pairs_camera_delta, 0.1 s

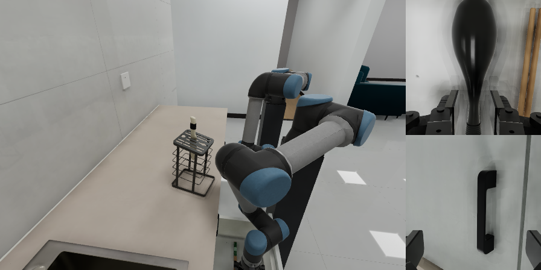R 209 116 1319, -66 -36 66, -75 32 -58, 85. L 200 625 868, 2 83 56, -99 -7 13, 27. Camera 952, 0 -88 -48

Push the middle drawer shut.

R: position x=+0 y=+0 z=+0 grip=+1 | L: position x=+0 y=-24 z=-14 rotation rx=+0.0 ry=+0.0 rz=+0.0 grip=+1
